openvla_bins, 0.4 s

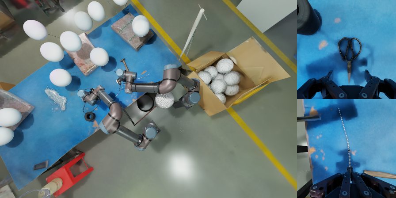R -259 -208 1392, 4 13 99, -52 -84 13, 3. L -664 -13 1457, 3 13 99, -49 -86 13, 88. Camera 1486, -4 -13 -99

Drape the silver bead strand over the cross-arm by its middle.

153 106 41 128 129 133 0 128 128 128 128 128 128 255
